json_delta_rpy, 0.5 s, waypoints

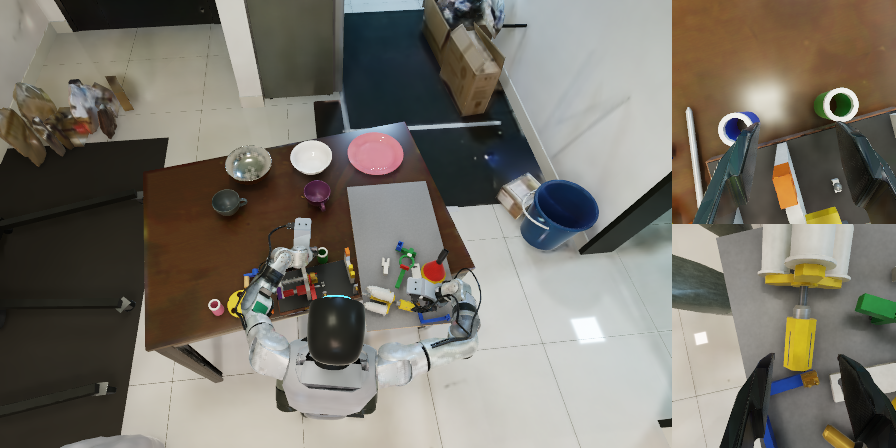R 252 -236 65, 6 58 -81, 100 -10 0, 49. L 384 114 108, 56 -3 -83, 0 -100 4, 57. Camera -181 -16 1235, 51 3 -86, 7 -100 0

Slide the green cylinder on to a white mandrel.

{"right": {"position": {"x": -1.2, "y": -0.5, "z": -1.0}, "rotation": {"roll": 0.3, "pitch": 0.2, "yaw": -0.6}}, "left": {"position": {"x": 13.4, "y": -51.2, "z": -28.0}, "rotation": {"roll": 1.8, "pitch": 4.4, "yaw": 1.6}, "grip": 0.72}}
